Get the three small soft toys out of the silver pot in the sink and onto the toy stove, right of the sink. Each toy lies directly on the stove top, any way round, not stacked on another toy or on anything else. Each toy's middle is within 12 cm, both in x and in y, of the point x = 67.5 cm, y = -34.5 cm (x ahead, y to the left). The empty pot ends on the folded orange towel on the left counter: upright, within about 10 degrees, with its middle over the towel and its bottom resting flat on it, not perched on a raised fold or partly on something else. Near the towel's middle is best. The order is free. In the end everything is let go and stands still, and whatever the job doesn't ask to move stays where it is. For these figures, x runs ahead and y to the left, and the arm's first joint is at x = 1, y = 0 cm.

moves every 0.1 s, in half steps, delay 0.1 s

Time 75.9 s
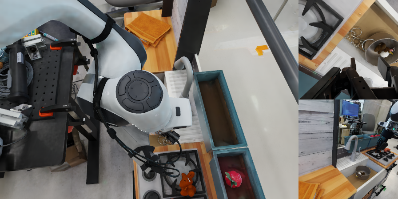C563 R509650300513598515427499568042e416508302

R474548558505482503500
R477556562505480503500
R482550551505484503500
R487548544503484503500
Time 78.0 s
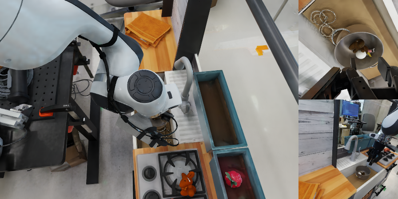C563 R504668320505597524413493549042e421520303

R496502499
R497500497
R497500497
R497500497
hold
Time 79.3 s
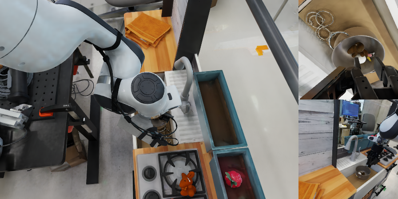C563 R503675322503597523412491547029e423526305

R522590520501506496500
R521578513499508496500
R520562509499508494500
R519550505499508494500
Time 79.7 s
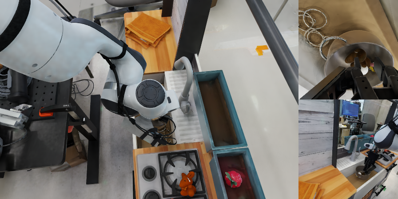C563 R503687325501597523412490547029e426536308

R518538504499508494500
R514532503499506496500
R512522503499506496500
R510516502499506496500
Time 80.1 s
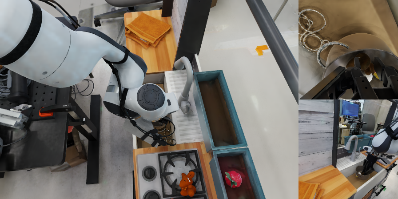C563 R503692326502597523413490547029e426542308

R510512500499506496500
R508508500499506496500
R508506500499506496500
R508506500499506496500
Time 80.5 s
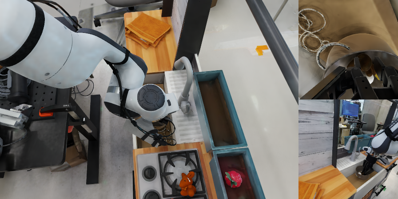C563 R504693326502597523413490547029e426543309

R506506499499506496470
R504506501499504498470
R502504500500502498473
R500502500500502500481
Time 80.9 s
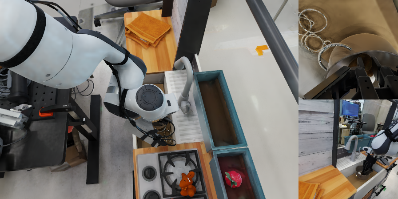C563 R505694326504597523413492549019e426544309

R500500500500500500482
R500500500500500500483
R500500500500500500483
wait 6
R493470494
R488442489
R488412483
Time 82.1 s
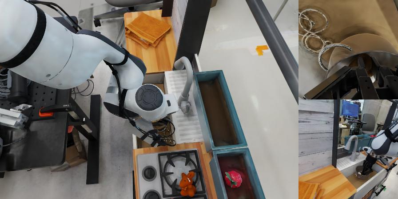C563 R505693326505597522414493550017e426543309

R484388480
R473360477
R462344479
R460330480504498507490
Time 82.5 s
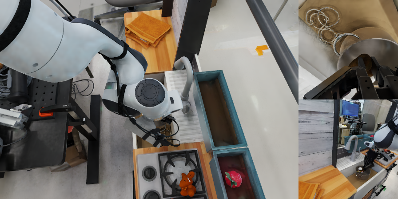C563 R508682323507597521414496551017e425534307

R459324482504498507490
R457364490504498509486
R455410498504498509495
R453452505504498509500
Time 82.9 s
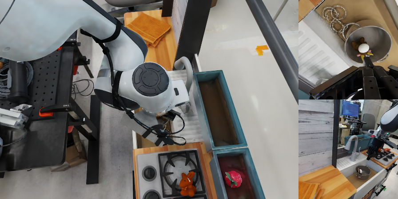C563 R509662319508597521414496550000e421518305

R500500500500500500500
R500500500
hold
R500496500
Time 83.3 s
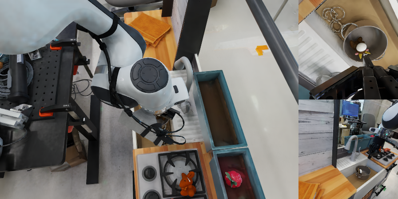C563 R508660319508598521414496550000e420515305

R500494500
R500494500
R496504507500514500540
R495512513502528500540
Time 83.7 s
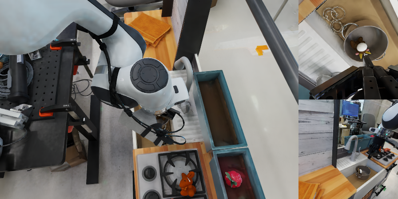C563 R508660318508598521414496551001e421516305

R491520520502540500540
R483526527502546500540
R481524526502544500538
R480520522502540500529
